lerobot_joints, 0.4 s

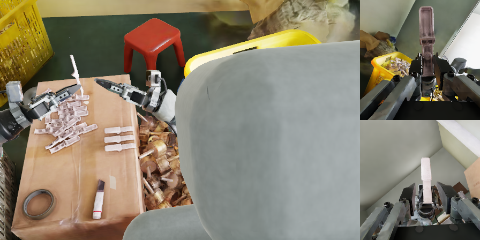R joints -165 -69 100 82 136 28 -57, 479 206 322, 10 84 53, 80 25 -54, 35. L joints 127 1 -75 -94 -112 5 66, 468 262 325, 40 -90 16, -80 -27 53, 16. Camera -83 93 845, 62 -9 -78, -15 -99 0
{"right_j1.pos": -165.2, "right_j2.pos": -69.5, "right_j3.pos": 100.0, "right_j4.pos": 82.0, "right_j5.pos": 135.6, "right_j6.pos": 27.8, "right_j7.pos": -56.6, "right_grip.pos": 34, "left_j1.pos": 127.4, "left_j2.pos": 1.4, "left_j3.pos": -75.3, "left_j4.pos": -93.5, "left_j5.pos": -111.5, "left_j6.pos": 4.5, "left_j7.pos": 66.1, "left_grip.pos": 16}

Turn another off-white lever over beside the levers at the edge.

{"right_j1.pos": -165.6, "right_j2.pos": -70.1, "right_j3.pos": 99.8, "right_j4.pos": 81.9, "right_j5.pos": 136.6, "right_j6.pos": 28.1, "right_j7.pos": -57.1, "right_grip.pos": 36, "left_j1.pos": 127.7, "left_j2.pos": 0.8, "left_j3.pos": -75.1, "left_j4.pos": -95.1, "left_j5.pos": -112.5, "left_j6.pos": 4.6, "left_j7.pos": 65.2, "left_grip.pos": 0}
